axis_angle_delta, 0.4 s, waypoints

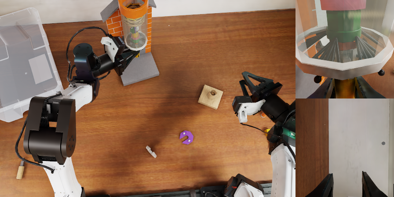R 318 -284 242, 88 41 -24, 26 2 97, 31. L 487 36 173, 45 -89 -9, -89 -46 4, 21. Camera 23 29 893, 37 -3 -93, -8 -100 0

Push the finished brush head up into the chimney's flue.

right rotation: 0.27 0.94 -0.23 0.1; gripper: 3.1
left position: 0.4 -0.1 1.5; rotation: -0.26 -0.95 -0.20 2.6; gripper: 1.0
